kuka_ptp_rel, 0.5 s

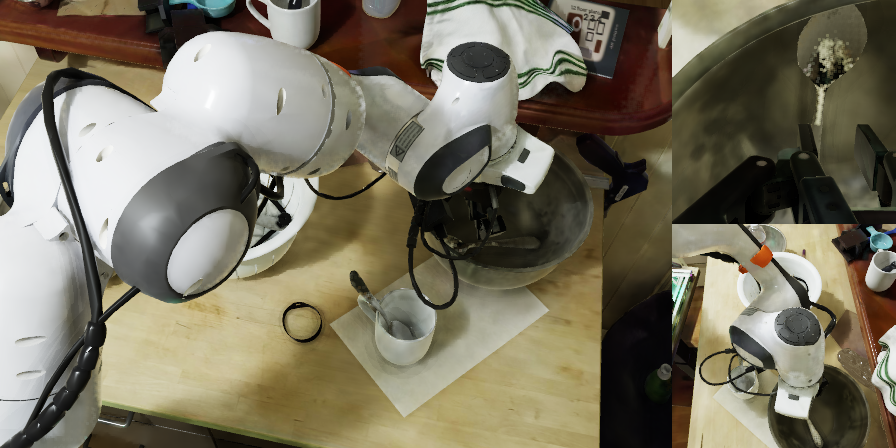R joints -4 24 -22 -113 6 144 27, 588 -284 105, 9 -14 -99, 82 57 0, 30. Camera -53 -310 1025, 51 20 -84, 37 -93 0

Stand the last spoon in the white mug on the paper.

PTP_REL {A1 -1.50, A2 4.94, A3 1.32, A4 0.92, A5 2.36, A6 3.82, A7 -0.56}
GRIP(30.2)
